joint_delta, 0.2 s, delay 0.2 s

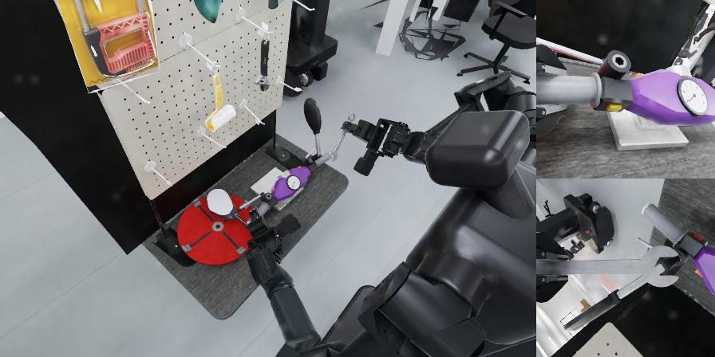R joints -62 -71 107 -136 84 59 67, 453 -292 306, 85 -24 -46, 50 63 60, 14. L joints -7 23 -30 -83 -44 -4 -17, 522 84 94, 73 -53 -43, -57 -13 -81, 29. Camera 82 490 1069, 42 -45 -79, -72 -69 0

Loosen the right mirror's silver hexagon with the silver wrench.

R426600511546718282613486 L500500500500500500500471
